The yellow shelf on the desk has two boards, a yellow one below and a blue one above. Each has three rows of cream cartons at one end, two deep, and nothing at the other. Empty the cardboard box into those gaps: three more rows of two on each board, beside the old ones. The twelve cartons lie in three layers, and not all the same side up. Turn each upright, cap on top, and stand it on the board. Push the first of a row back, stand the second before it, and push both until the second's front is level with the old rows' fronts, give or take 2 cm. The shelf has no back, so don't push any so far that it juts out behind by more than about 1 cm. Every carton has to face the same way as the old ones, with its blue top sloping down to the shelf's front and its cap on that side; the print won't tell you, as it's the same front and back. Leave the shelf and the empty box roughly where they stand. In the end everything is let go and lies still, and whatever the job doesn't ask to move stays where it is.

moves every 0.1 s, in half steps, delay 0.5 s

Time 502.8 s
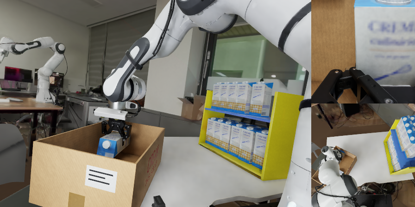C504 R461566440502600507402501518068e532434370

R532334504494486502490
R561334513485476505490
R554370514488480505490
R570370519484474506490
R578376520480468504490
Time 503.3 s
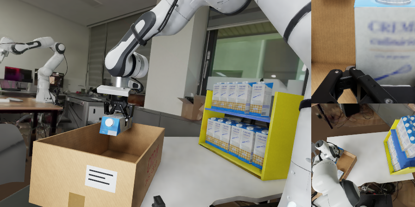C504 R462543440502600506402501517068e538422364

R589370521474462504490
R596368528471458504490
R597370533471456504490
R587384533473460502490
R577400531477462501490
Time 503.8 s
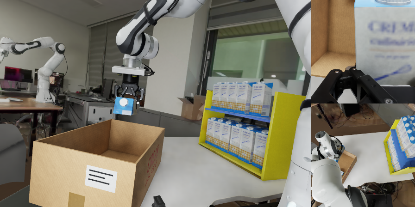C504 R473523442502600496400502504068e547414361

R558416527482468500490
R555428529482468497490
R560436536480468496490
R557442538483472493490
R569444546484470490490
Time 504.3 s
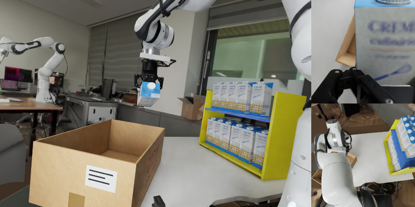C504 R494507445507597477402502478068e554412364

R576444548484468487490
R569446546487472488490
R575448547488470486490
R580448547487468485490
R572452541490472485490
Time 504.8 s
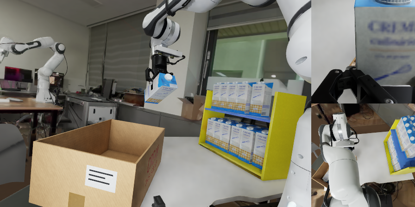C504 R507499446514592464409498459068e556415369

R576452542488472484490
R583454541487470482490
R575456538490472482490
R579458540490472479490
R585456540489468478490
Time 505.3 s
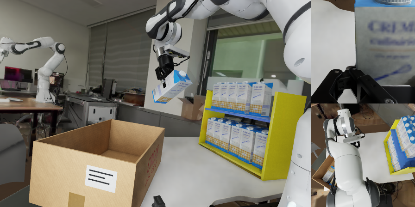C504 R521494450528586457419497441068e555422376

R575456535493472480490
R580458534493472477490
R587456533492468475490
R577454528493472477490
R583456526493470474490
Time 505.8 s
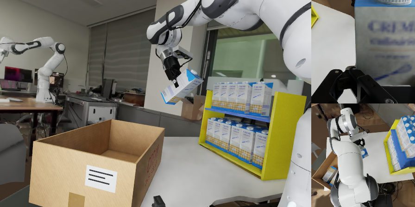C504 R535492454543578455432496427068e554428381

R590458525494466471490
R581460523496470471490
R588460525498466473490
R593456525499462472490
R585450522501466473490
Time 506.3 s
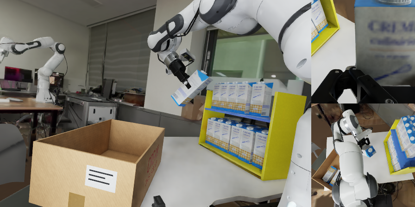C504 R549491460559569458446495416068e553431383

R591448519501464473490
R596448520501462470490
R585448519502464472490
R589450518502462472490
R592450521502460469490
